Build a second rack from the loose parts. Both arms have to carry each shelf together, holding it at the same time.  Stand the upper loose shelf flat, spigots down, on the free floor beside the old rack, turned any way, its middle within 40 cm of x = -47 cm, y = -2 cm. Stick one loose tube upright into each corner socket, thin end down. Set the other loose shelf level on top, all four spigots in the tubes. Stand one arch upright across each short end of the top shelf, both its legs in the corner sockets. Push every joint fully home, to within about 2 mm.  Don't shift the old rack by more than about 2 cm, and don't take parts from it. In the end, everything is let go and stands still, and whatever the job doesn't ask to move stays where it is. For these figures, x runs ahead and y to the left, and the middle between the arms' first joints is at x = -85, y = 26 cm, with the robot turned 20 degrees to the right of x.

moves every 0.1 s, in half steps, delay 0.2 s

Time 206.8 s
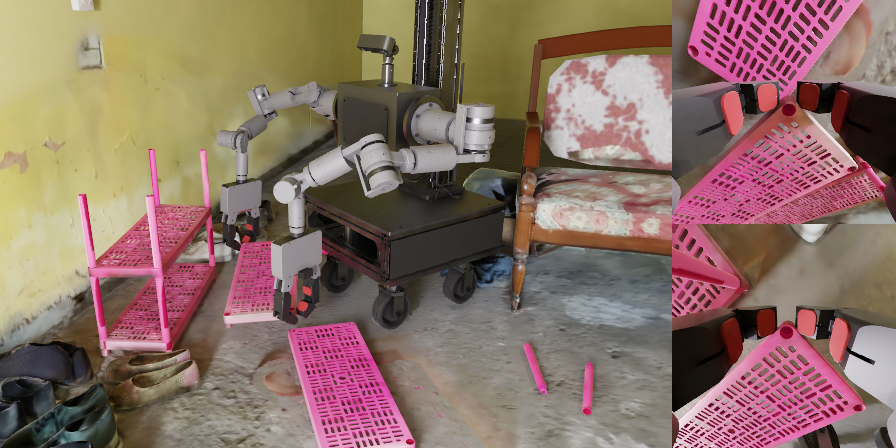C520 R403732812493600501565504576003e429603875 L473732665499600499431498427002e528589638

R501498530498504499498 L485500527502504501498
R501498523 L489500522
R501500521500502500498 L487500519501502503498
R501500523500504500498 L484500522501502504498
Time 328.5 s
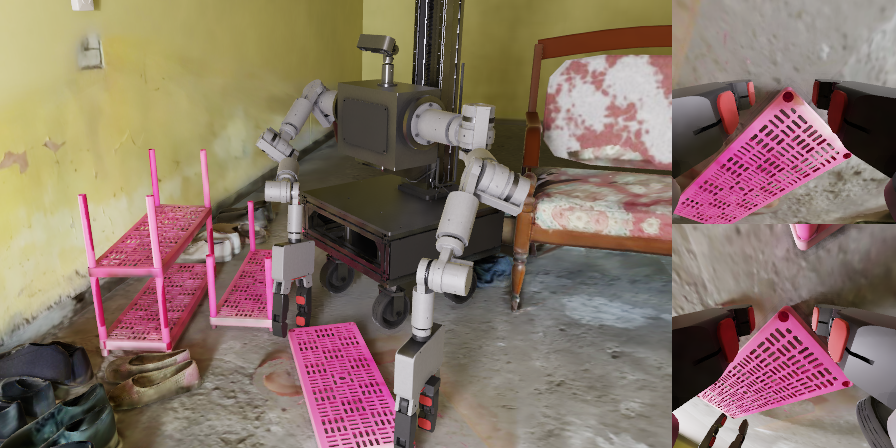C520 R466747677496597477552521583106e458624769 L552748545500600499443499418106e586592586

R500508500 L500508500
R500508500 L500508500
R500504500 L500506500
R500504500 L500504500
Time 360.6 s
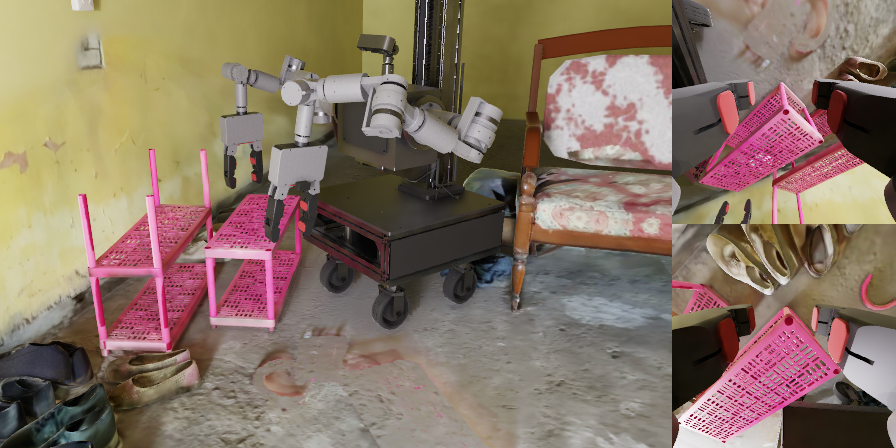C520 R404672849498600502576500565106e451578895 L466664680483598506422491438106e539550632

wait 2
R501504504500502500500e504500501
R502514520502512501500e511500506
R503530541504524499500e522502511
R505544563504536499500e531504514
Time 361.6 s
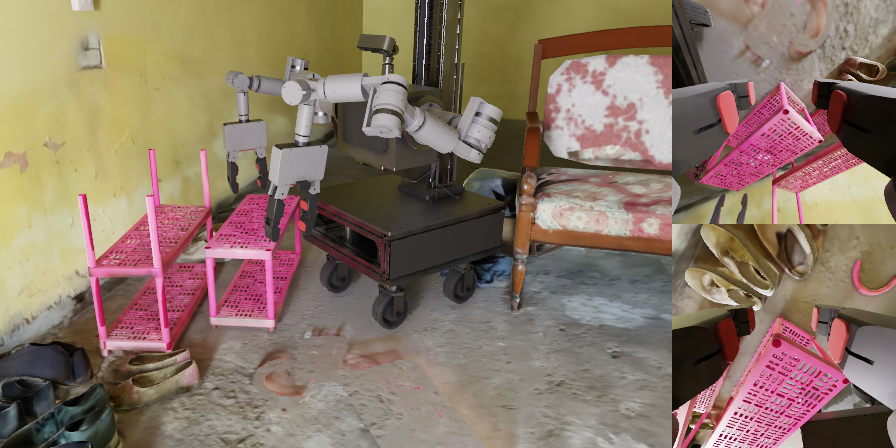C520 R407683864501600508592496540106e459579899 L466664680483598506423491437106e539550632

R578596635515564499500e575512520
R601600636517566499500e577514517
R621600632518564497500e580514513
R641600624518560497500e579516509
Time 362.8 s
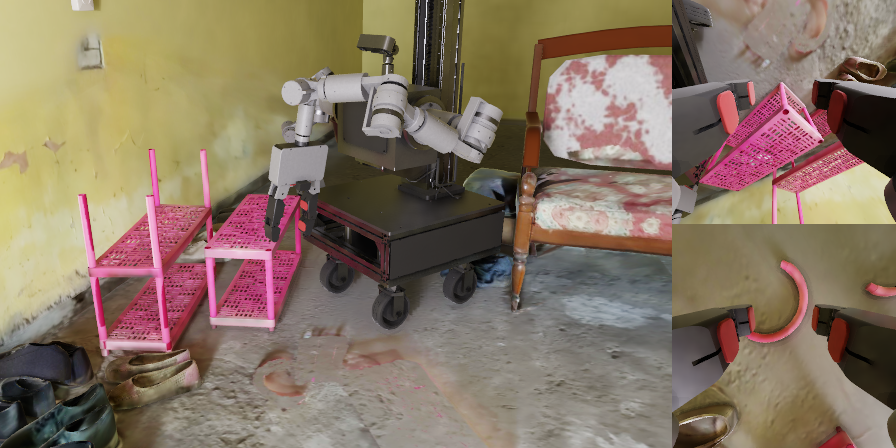C520 R484736925528592528573499431106e502587904 L466664680483598506423491437106e539550632

R548516501503508499500e516504497
R517506499e504502499
hold
hold
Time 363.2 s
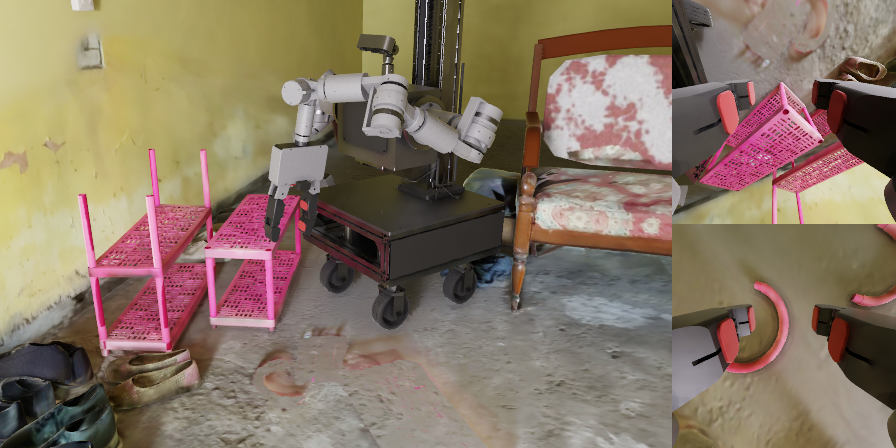C520 R499741926532590528566500425106e507589903 L466664680483598506423491437106e539550632

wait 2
R500522500e498522499
R501562498e497560495
R497572495e496570492
R494540494e495538496
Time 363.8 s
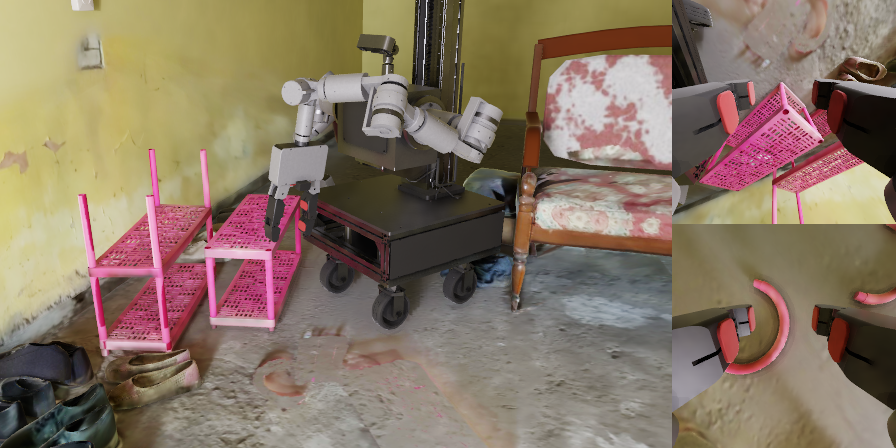C520 R499745926532590528566500425106e507591903 L466664680483598506423491437106e539550632

R497510497
hold
hold
hold
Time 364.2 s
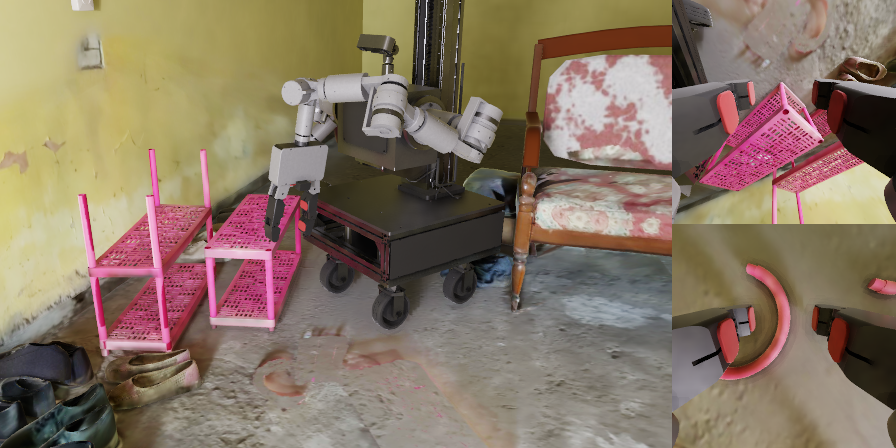C520 R499753925531591528566500425106e507599902 L466664680483598506423491437106e539550632

R502502501
R500504500
R500504500
hold
R500504500e511514493
R500504500e513516494
R501504498
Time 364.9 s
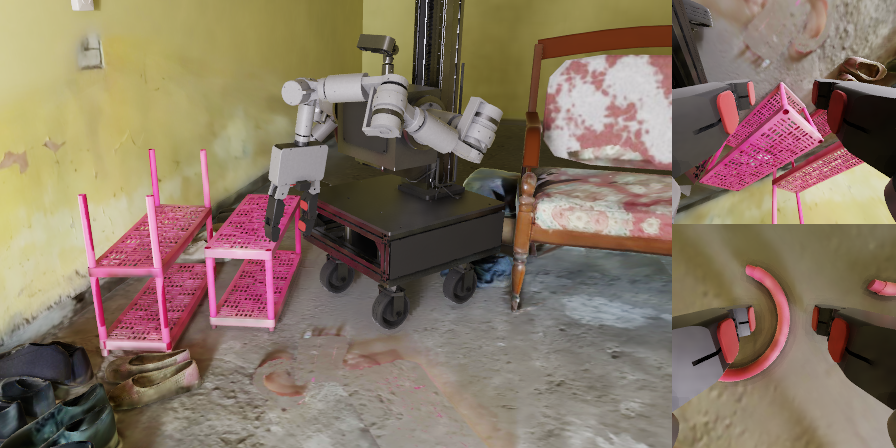C520 R499753925532591528566500425106e507599902 L466664680483598506423491437106e539550632

R500504500
hold
R500504500
R500504500
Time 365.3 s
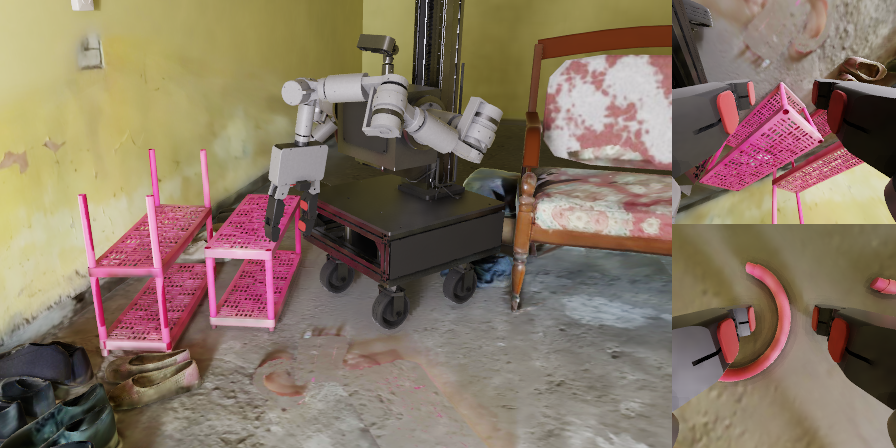C520 R498754925531591528566501425106e508601901 L466664680483598506423491437106e539550632

R500504500
Re508514494
R500504500e509514492
R502504501
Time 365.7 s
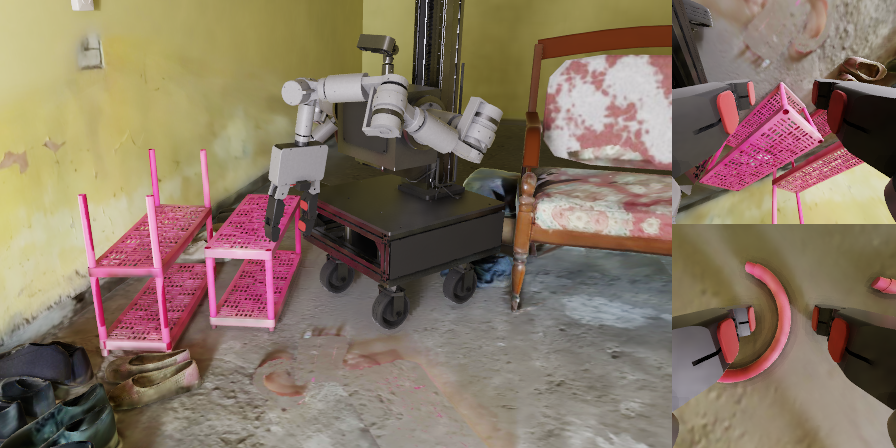C520 R499754925532591528566500425106e509602900 L466664680483598506423491437106e539550632

R500500500
R500500500
hold
R498500499
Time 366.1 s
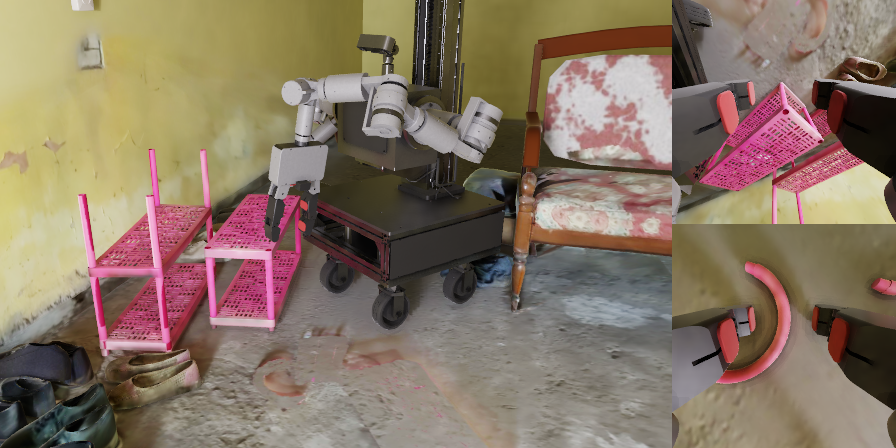C520 R499755926532590528566500425106e510603900 L466664680483598506423491437106e539550632

R500496500
R499496497
hold
R500498500500500500479
R500500500500500500479
R500502500500500500488
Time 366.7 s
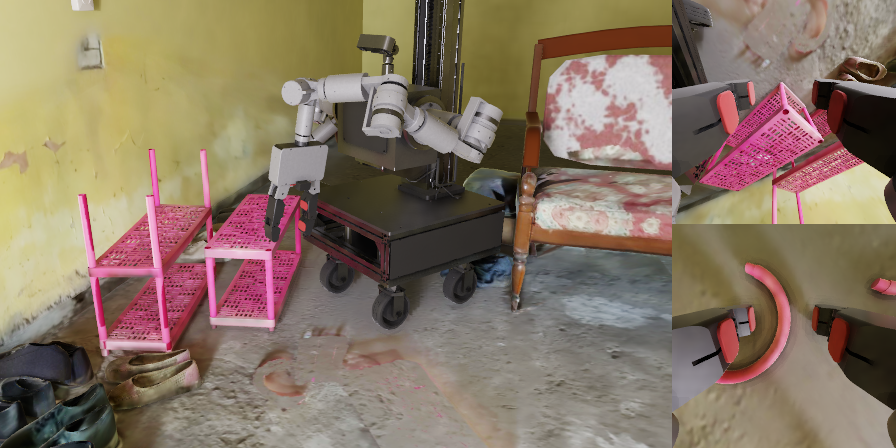C520 R499754926532590528566500425089e510603900 L466664680483598506423491437106e539550632

R500504500500500500474
R500506500500500500486
R500506500500500500478
R500504500500500500477
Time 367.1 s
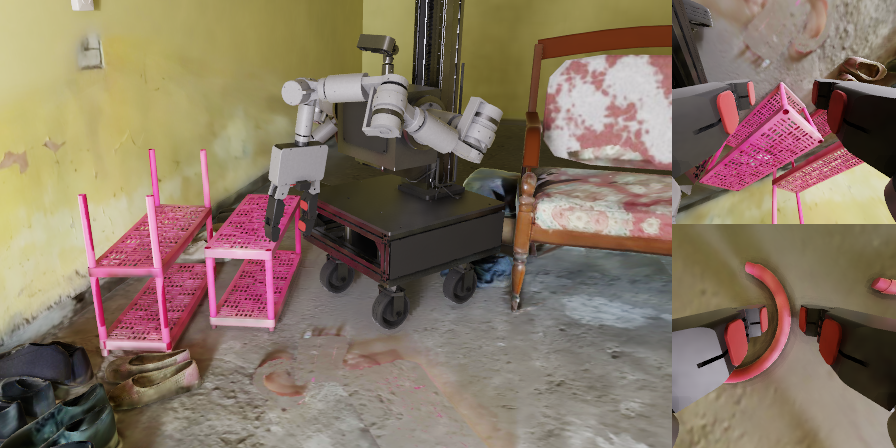C520 R499755925532591528566500425056e510603900 L466664680483598506423491437106e539550632

R500504500500500500485
R500506500500500500494
R500506500500500500491
R500506500500500500496
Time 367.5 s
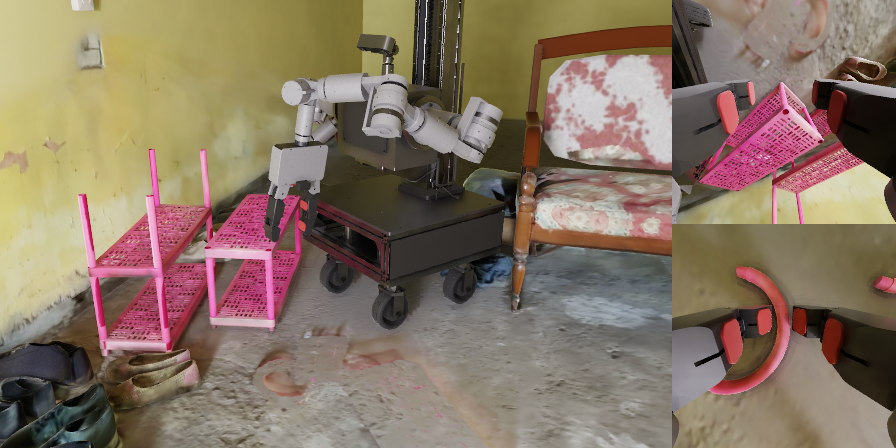C520 R499755926532590528566501425015e510604900 L466664680483598506423491437106e539550632

R500504500
R498484499
R500462500
R502426501
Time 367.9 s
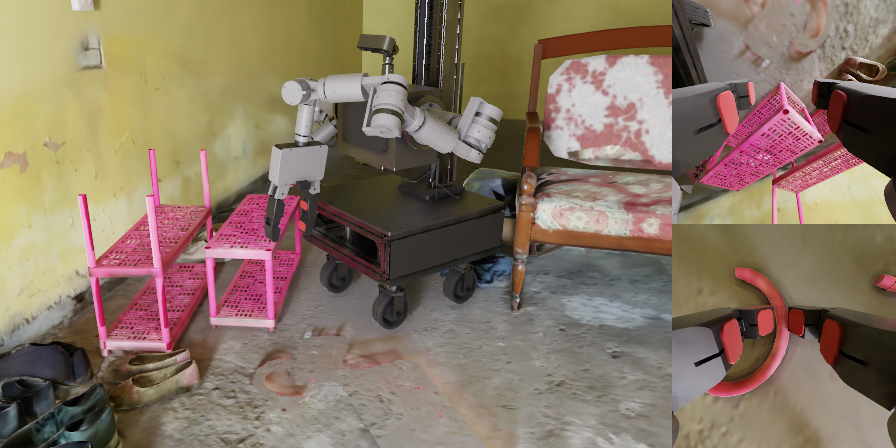C520 R499756926532590528566501425003e510603900 L466664680483598506423491437106e539550632

R502398501e514414509
R503434503e512448502
R506480502
hold
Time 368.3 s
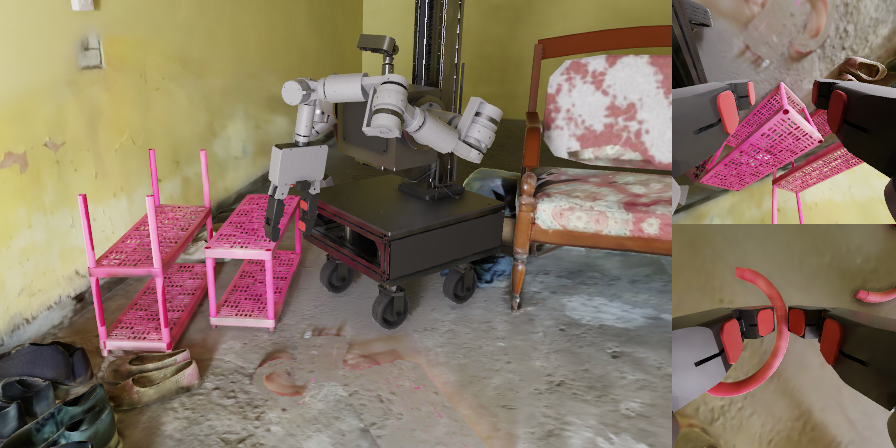C520 R498741926531591529566501425003e511593901 L466664680483598506423491437106e539550632

hold
hold
R497498501e497498501
R487490500497502501498e493492502
R475478494497508503498e491486503
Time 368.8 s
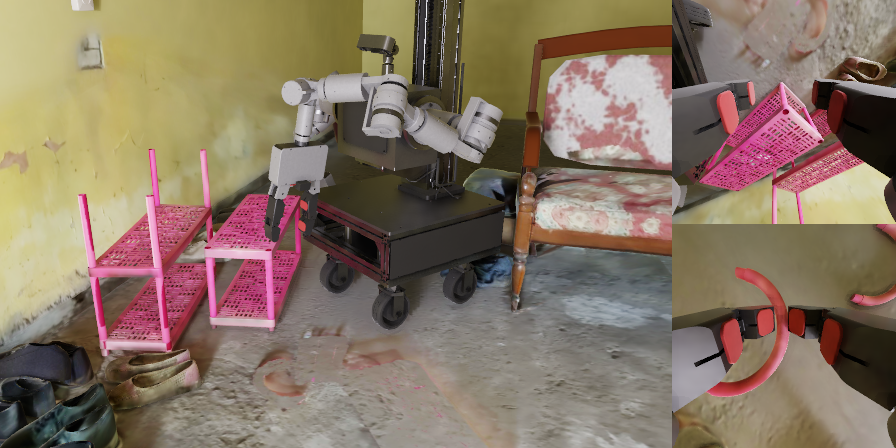C520 R499740926532590529566501425003e511591901 L466664680483598506423491437106e539550632

R461466491497510503498e484478505
R447456487496512505498e479472508
R432446478493514508498e475464506
R417438464489514509498e468458507
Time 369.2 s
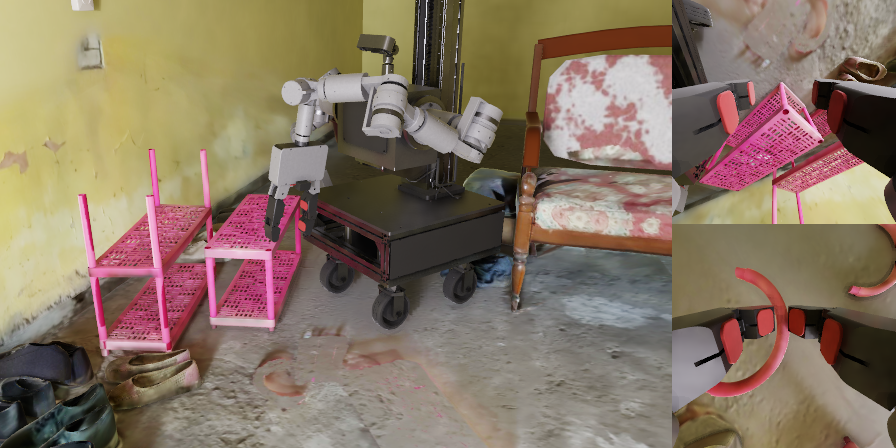C520 R493735924531592525561500421003e509587902 L466664680483598506423491437106e539550632

R405430450487512508498e462458507
R393424434484510510498e456456505
R387416415480506510498e453452503
R385410393476502509498e448452500
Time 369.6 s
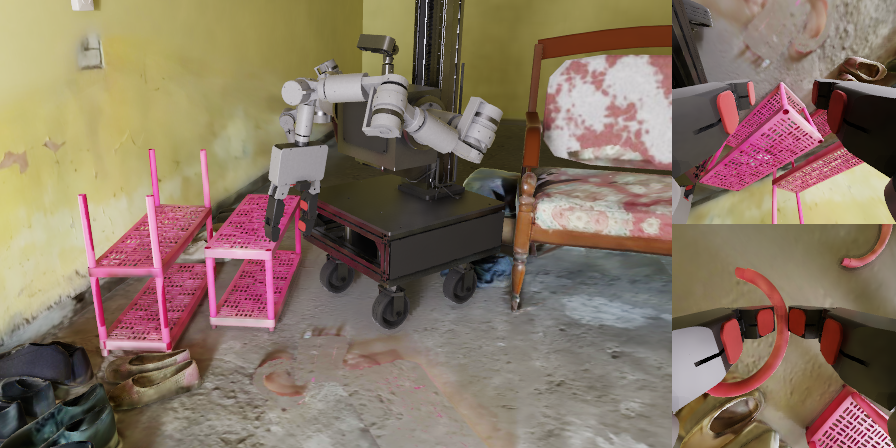C520 R474721916527595514554498416003e502579903 L466664680483598506423491437106e539550632

R388404373474498508498e442454498
R396398355470494507498e439456495
R409394340467490504498e435462493
R428392327466484501498e432466490
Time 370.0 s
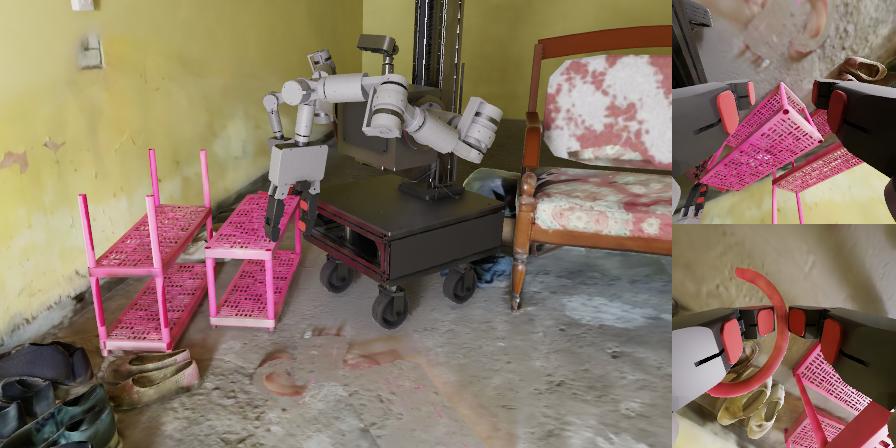C520 R450702893520598497553486416003e491569903 L466664680483598506423491437106e539550632

R449388319465480499498e430470488
R473386319464478495498e431476486
R494384324465474493498e432480484
R516386335465472493498e438486484
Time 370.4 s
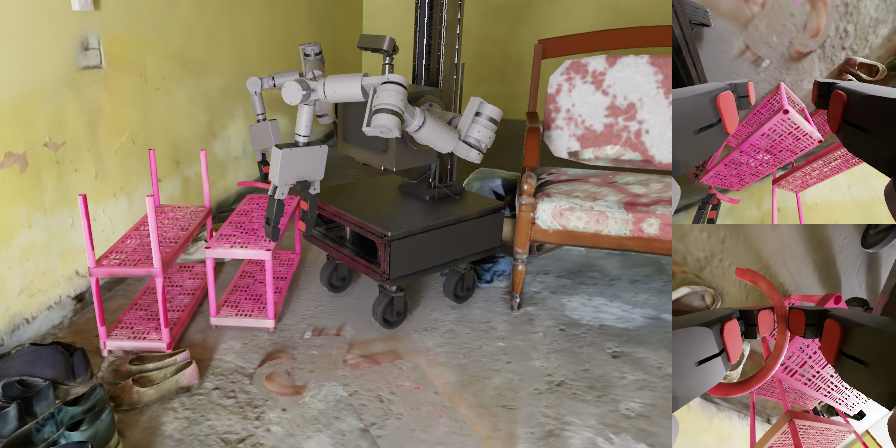C520 R436679857521594475562467429003e477563901 L466664680483598506423491437106e539550632

R534390351467472491498e444490484
R545394369470472490498e447494483
R552400391472474489498e449498483
R554410412475476488498e457500484
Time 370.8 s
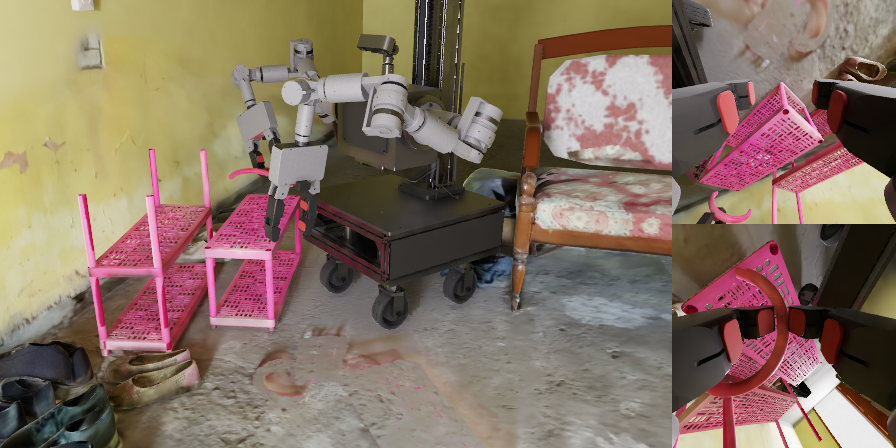C520 R439656823533585458572449453003e465560898 L466664680483598506423491437106e539550632

R550422432478478489498e463500486
R544436449484482493498e472502489
R534454467487486494498e483502494
R518474483493492496498e489502496
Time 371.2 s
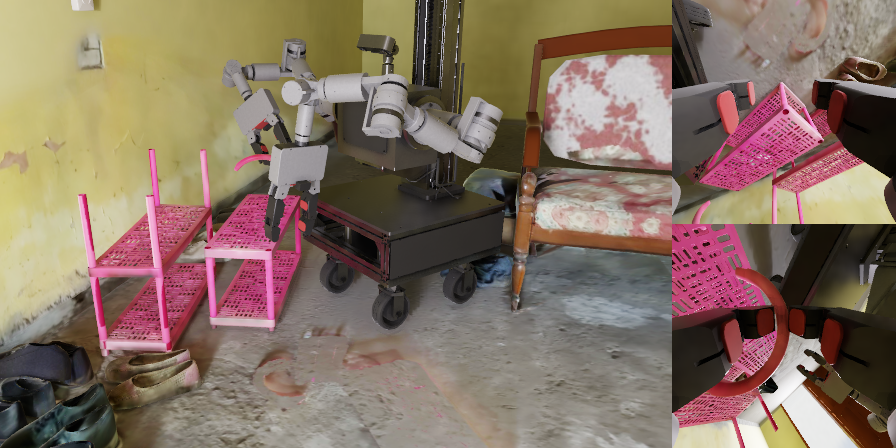C520 R449638806546574451573437475003e456560895 L466664680483598506423491437106e539550632

R508490494e498502499
hold
hold
hold
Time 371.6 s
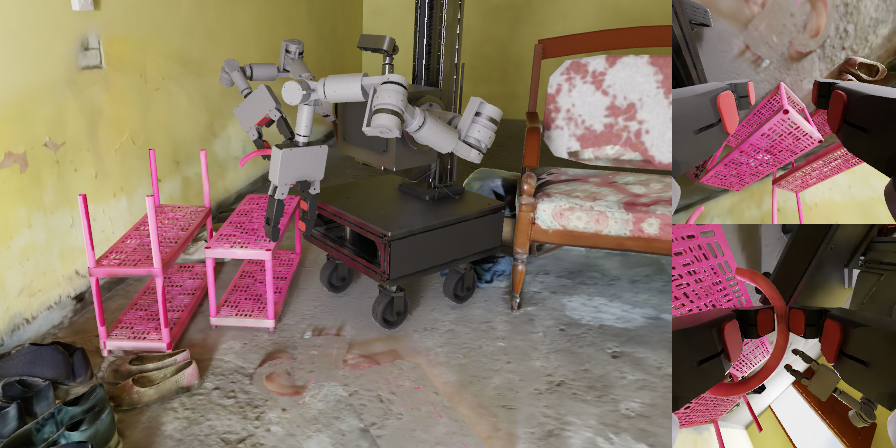C520 R453633803551570450573434482003e453560894 L466664680483598506423491437106e539550632

hold
R496504492e498502499
R486510472494502498498e484514497
R476520444490504497498e468534494
R469530414485506495498e452552486
R463536389482508492498e442568479
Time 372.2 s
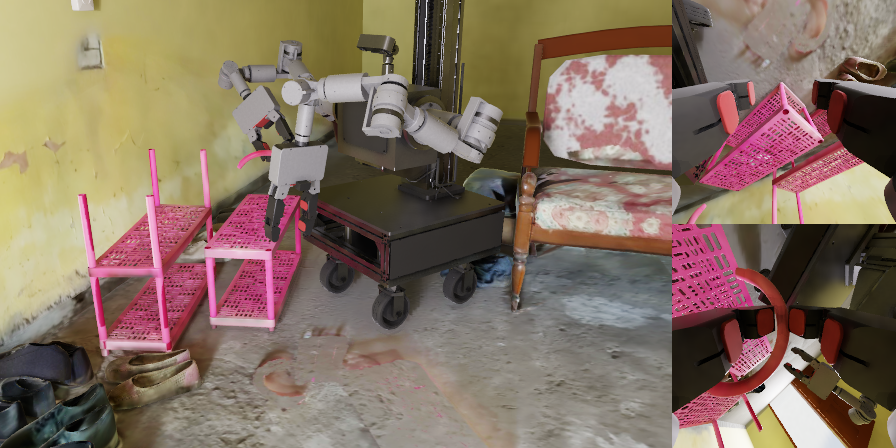C520 R452634799551569448572433483003e451563893 L466664680483598506423491437106e539550632

R461540369478510489498e434584470
R463542349477512486498e435600462
R469542336476514484498e441610455
R474536328475518481498e453616449
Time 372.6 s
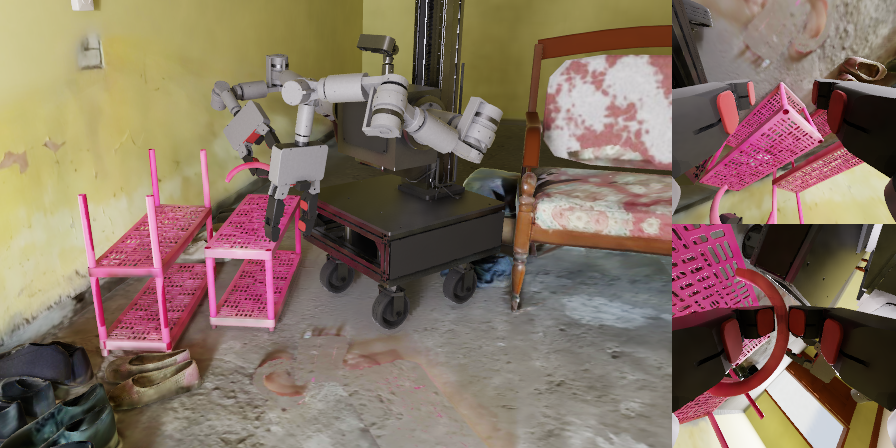C520 R444642774551557436567427488003e439578888 L466664680483598506423491437106e539550632

R478532329476522477498e467624445
R484532335477524474498e483628442
R491528341479522474498e495622437
R491524352481522473498e508612435
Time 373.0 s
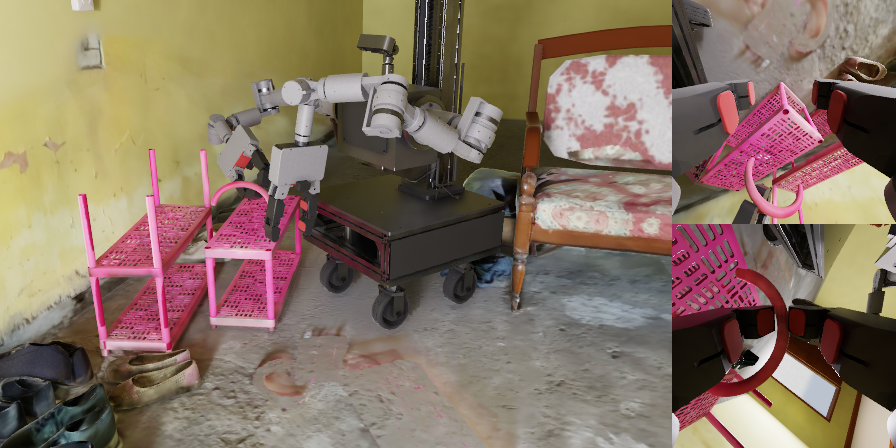C520 R438649739547537420554416493003e431602877 L466664680483598506423491437106e539550632

R492520369483524474498e519600441
R495516391487522475498e525586449
R498514415492516479498e525568456
R498510436494512485498e520550464
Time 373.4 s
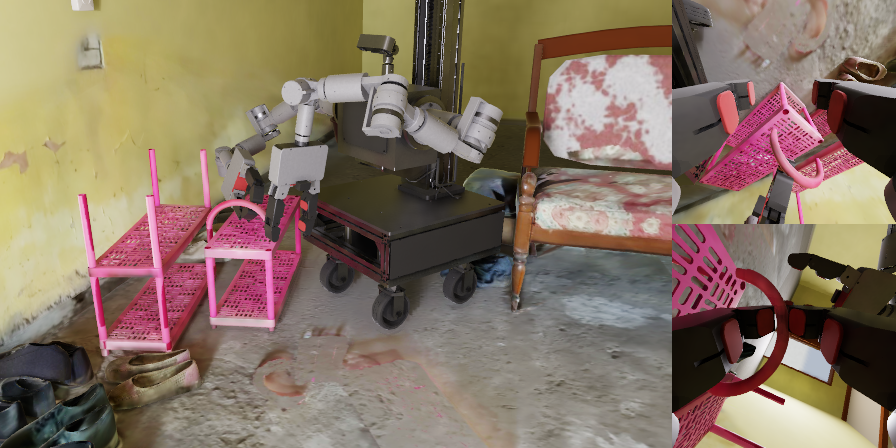C520 R436654710538518409536407497003e432624865 L466664680483598506423491437106e539550632

R498506461496508492498e513528479
R500502487e506510494
hold
hold
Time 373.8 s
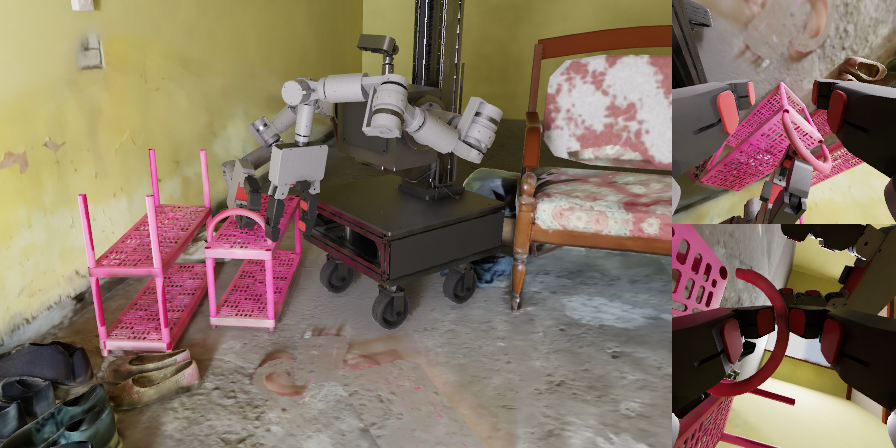C520 R436656698533511406527404498003e436633859 L466664680483598506423491437106e539550632

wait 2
R498504499
R498506499
R497506501503500499498
R497506501e489486503
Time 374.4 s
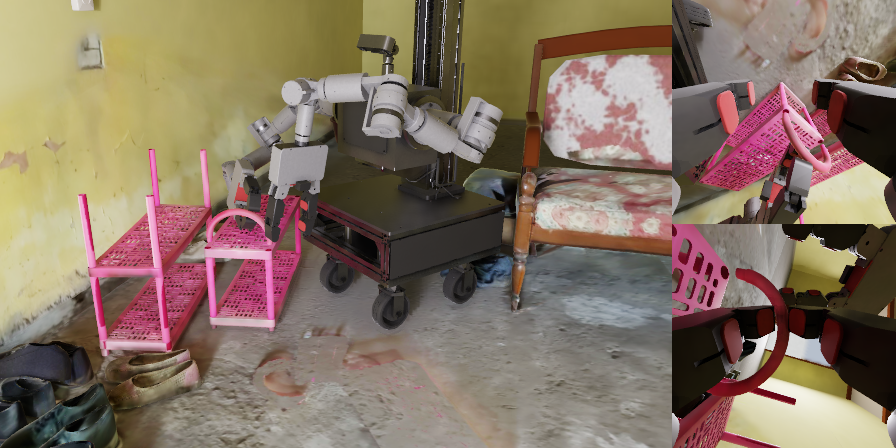C520 R435656699533511406527404498003e436633859 L466664680483598506423491437106e539550632

R497506501e489486503
R498504499
R498504499
R497504501502500501498
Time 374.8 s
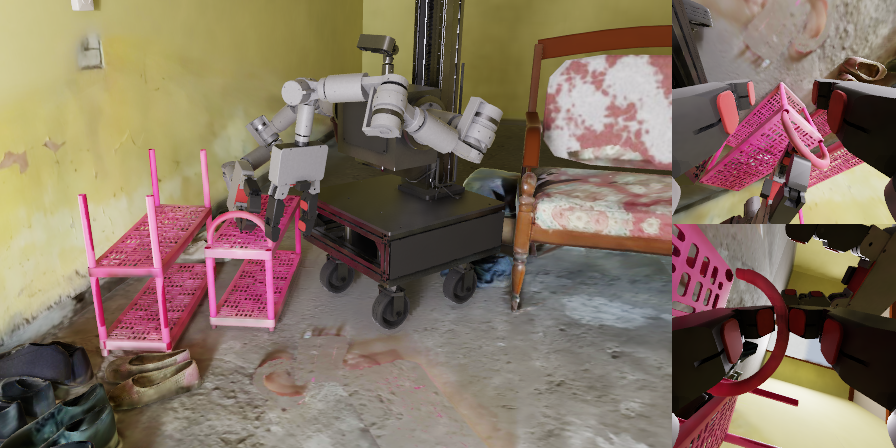C520 R436658699533512406527404497003e435632859 L466664680483598506423491437106e539550632

R497504501
R498504499
R500504500
R500504500503500499498
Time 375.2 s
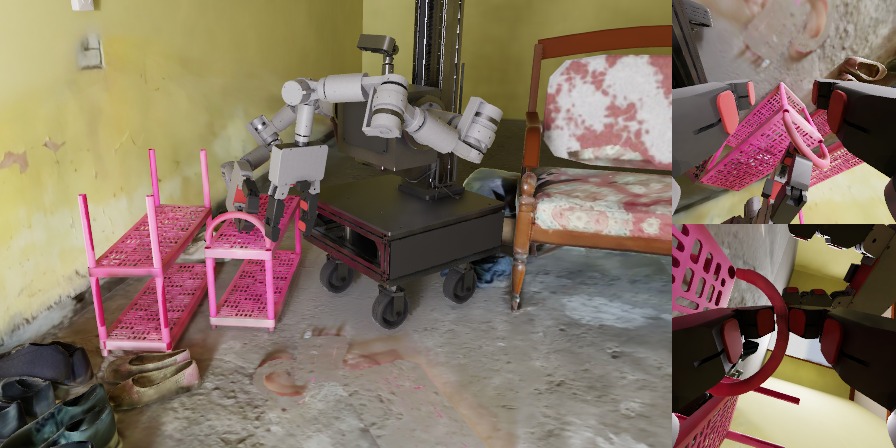C520 R434658699532513406527404496003e434631859 L466664680483598506423491437106e539550632

R498504499e491488501
R497504501
R497504501
hold
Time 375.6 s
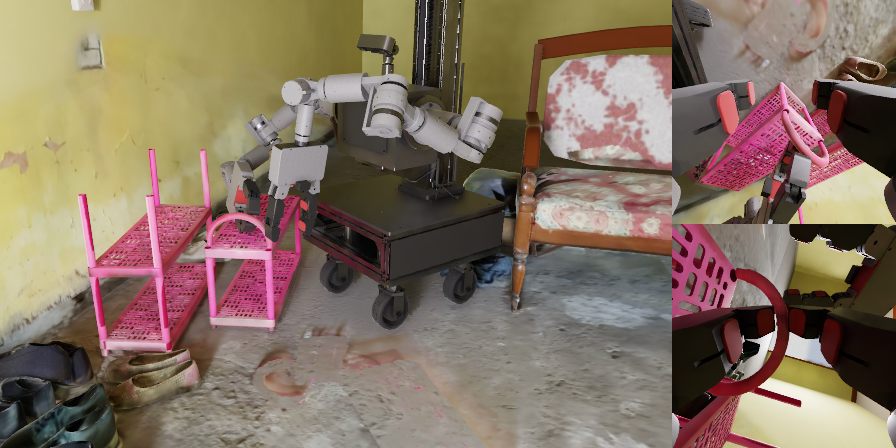C520 R435659699533514407526404495003e434631859 L466664680483598506423491437106e539550632

hold
hold
hold
hold
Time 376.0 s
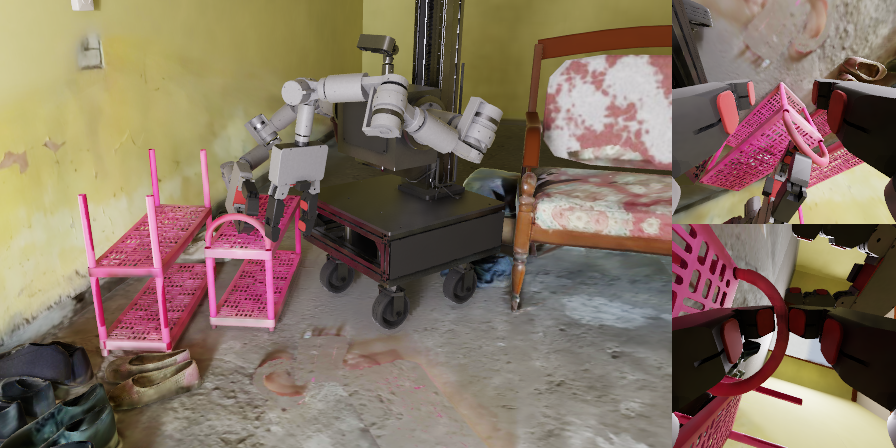C520 R434660699533514407527404495003e433630859 L466664680483598506423491437106e539550632

R503494499
R507488498
R504494499
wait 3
R497500501
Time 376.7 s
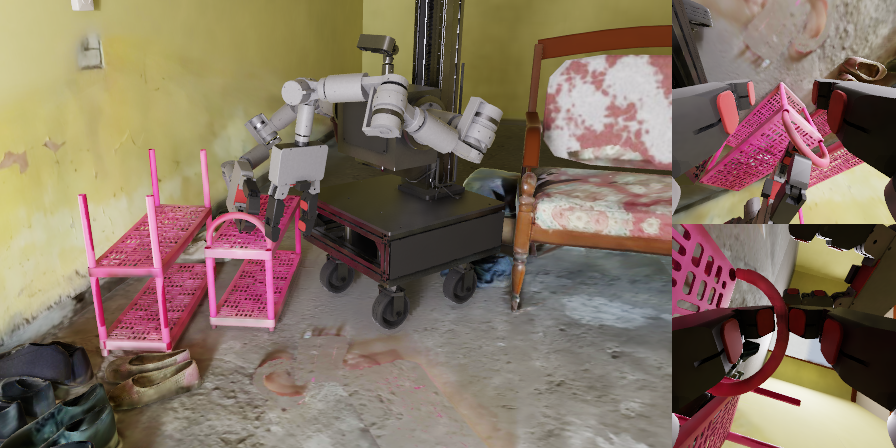C520 R435659699533514407527404495003e433630860 L466664680483598506423491437106e539550632

R496500501
R496500501
R496502501
hold
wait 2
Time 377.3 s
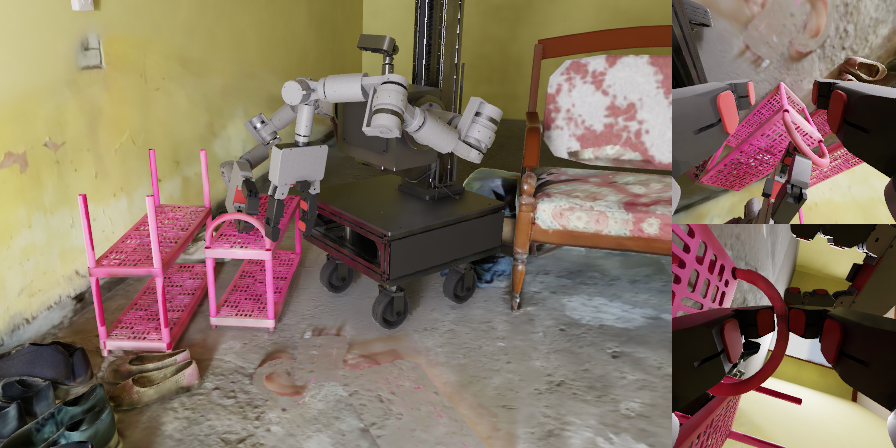C520 R434659699533514407526404495003e433630859 L466664680483598506423491437106e539550632

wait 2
R500502500
R500504500
R502504501
R502504501
R502504501
R500504500
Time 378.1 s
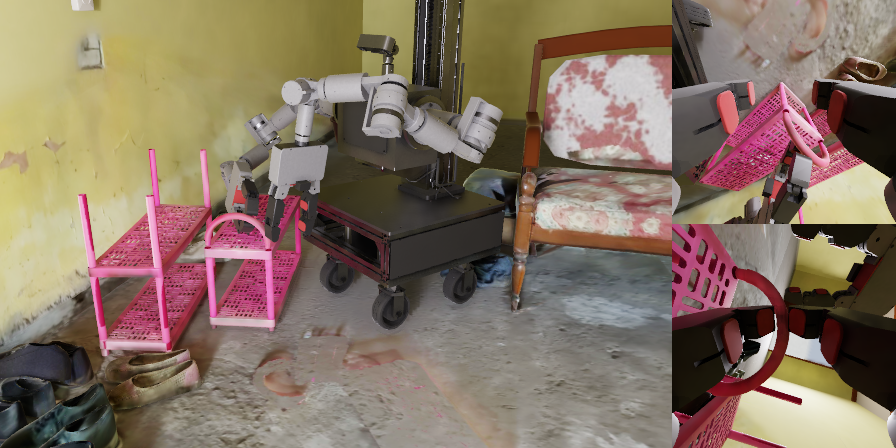C520 R434660699533514407527404495003e433630859 L466664680483598506423491437106e539550632

R500506500
R500506500
R500504500
R500504500
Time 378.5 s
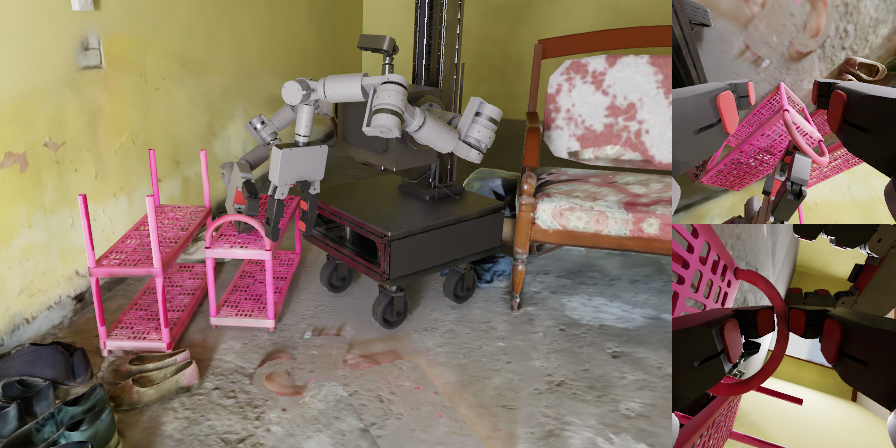C520 R434661699533514407527404495003e434630859 L466664680483598506423491437106e539550632

R500504500
R500506500
R500506500
R500504500
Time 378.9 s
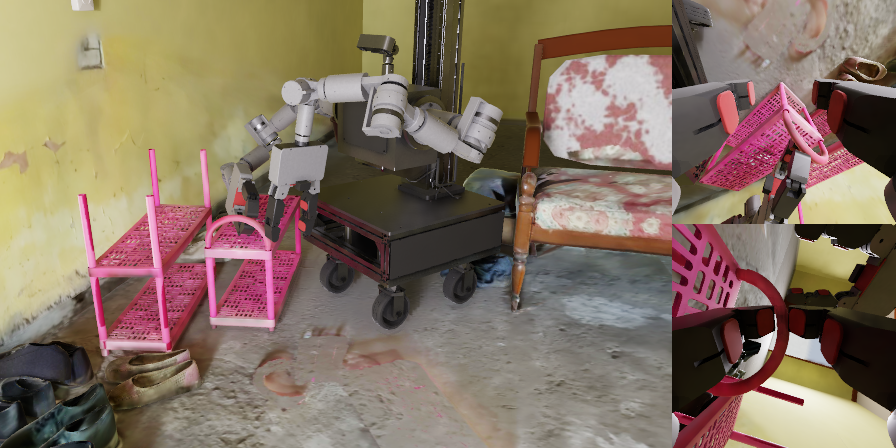C520 R434661699533514406527404495003e434631859 L466664680483598506423491437106e539550632

R500504500
R500506500
R500506500
R502504501
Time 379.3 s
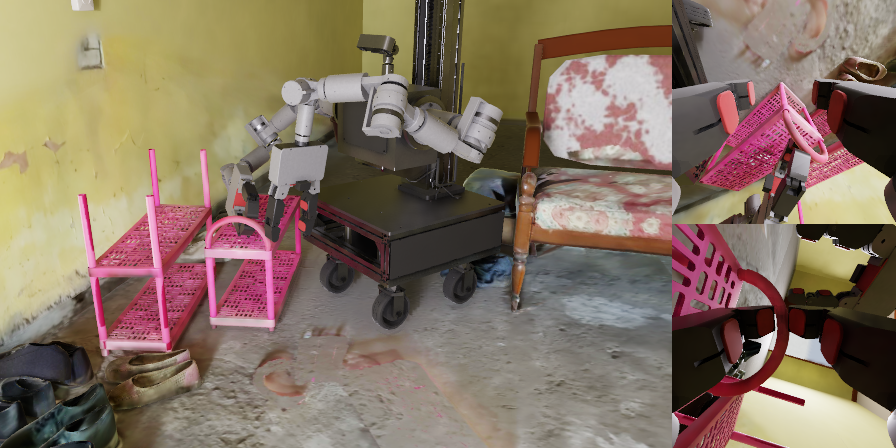C520 R434662699533514406527404495003e434631858 L466664680483598506423491437106e539550632

R500504500
R500504500
R500504500
R500504500
